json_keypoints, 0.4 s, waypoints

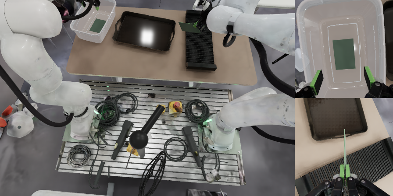R 471 -206 216, 38 36 -85, 90 -35 25, 2. L 621 426 157, 27 -7 -96, -21 -98 1, 84. Camera -266 23 904, 38 1 -93, 7 -100 2
{"right": {"points": [425.5, -249.4, 318.0, 461.1, -202.0, 213.1, 480.9, -209.7, 218.7]}, "left": {"points": [589.4, 433.5, 272.0, 610.4, 374.7, 157.0, 632.2, 476.5, 156.1]}}

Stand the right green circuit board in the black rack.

{"right": {"points": [467.3, -391.1, 262.3, 468.6, -307.1, 176.0, 488.9, -309.0, 176.9]}, "left": {"points": [589.6, 433.7, 271.7, 610.6, 375.0, 156.7, 632.4, 476.9, 155.9]}}
